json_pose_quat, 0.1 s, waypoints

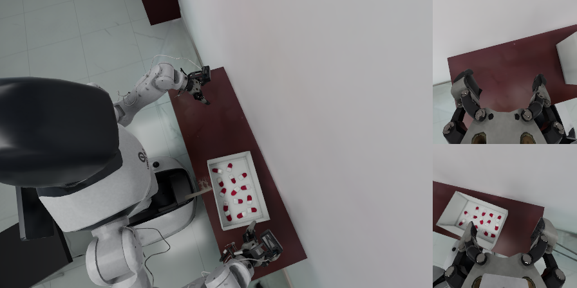R 440 -377 317, 77 24 -59, 27 -96 -3, 120. L 453 317 208, 73 -22 -65, -26 -96 3, 113. Camera 305 -214 1112, 10 28 -96, 94 -34 0
{"right": {"position": [0.440, -0.377, 0.317], "rotation": [0.077, -0.885, -0.115, -0.445], "gripper": 0.120}, "left": {"position": [0.453, 0.317, 0.208], "rotation": [0.069, 0.900, -0.114, 0.415], "gripper": 0.113}}

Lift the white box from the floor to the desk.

{"right": {"position": [0.428, -0.412, 0.315], "rotation": [0.078, -0.886, -0.109, -0.443]}, "left": {"position": [0.453, 0.278, 0.210], "rotation": [0.080, 0.909, -0.117, 0.392], "gripper": 0.104}}
